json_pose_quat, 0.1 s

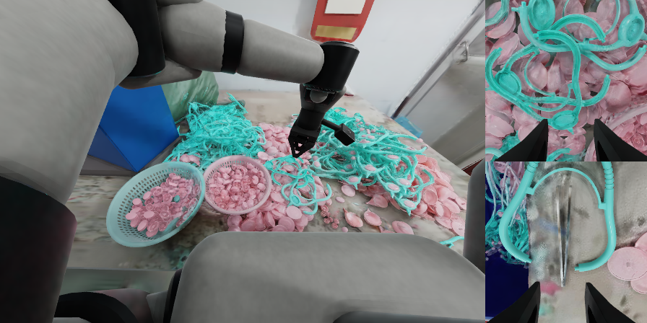R 148 -583 83, 0 0 -100, 100 4 0, 32. L 393 -110 162, -3 2 -100, -88 47 4, 33. Base. Camera 63 59 453, 70 -1 -72, 0 -100 1
{"right": {"position": [0.148, -0.583, 0.083], "rotation": [0.002, -0.692, -0.721, -0.001], "gripper": 0.032}, "left": {"position": [0.393, -0.110, 0.162], "rotation": [0.008, 0.514, -0.858, -0.018], "gripper": 0.033}, "base": [0.000, 0.000, 0.000]}

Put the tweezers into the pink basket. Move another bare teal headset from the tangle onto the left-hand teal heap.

{"right": {"rotation": [0.002, -0.692, -0.722, -0.002], "gripper": 0.034}, "left": {"position": [0.390, -0.110, 0.144], "rotation": [0.011, 0.516, -0.856, -0.022], "gripper": 0.034}}
